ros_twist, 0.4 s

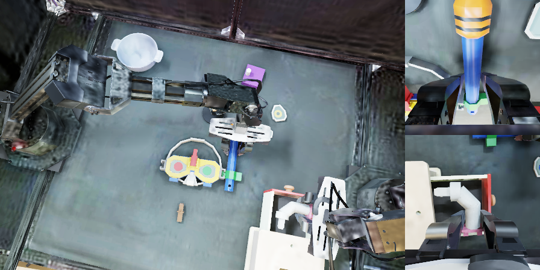R -59 -230 125, 11 16 -98, 99 -1 11, 21. L 63 -67 21, -27 -2 -96, 7 -100 0, 21. Camera -101 -10 727, 26 5 -96, 21 -98 1

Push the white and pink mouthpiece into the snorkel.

right_twist: {linear: {x: -0.027, y: 0.105, z: 0.058}, angular: {x: -0.01, y: 0.07, z: -1.77}}
right_gripper: {position: 0.000}
left_twist: {linear: {x: 0.000, y: 0.000, z: 0.000}, angular: {x: 0.00, y: 0.00, z: 0.00}}
left_gripper: {position: 0.000}
